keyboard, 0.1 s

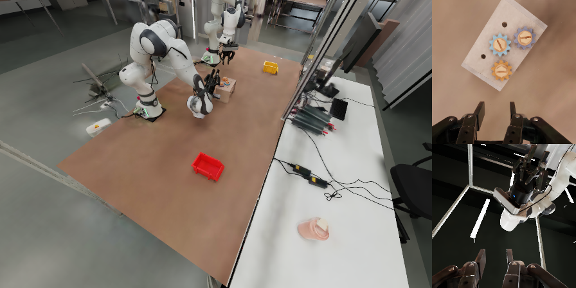R 32 545 1045, 33 -63 70, -77 25 59, 34. L 121 618 1329, 0 100 2, -97 1 -24, 39. Camera 882, 5 80 59, 100 -6 0

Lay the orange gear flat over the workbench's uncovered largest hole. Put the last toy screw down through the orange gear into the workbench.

L> x1
